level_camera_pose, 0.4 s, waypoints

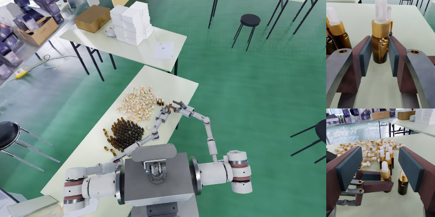R 45 1205 815, -80 15 58, 60 9 80, 49. L 13 1288 837, 34 34 88, 93 0 -36, 21. Camera 1334, -2 84 54, 100 2 0
R511801454420515558560509580049 L503822459534534588593500464021

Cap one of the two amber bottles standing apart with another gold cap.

R514802450432542560570512571050 L503826459534534587593499464017
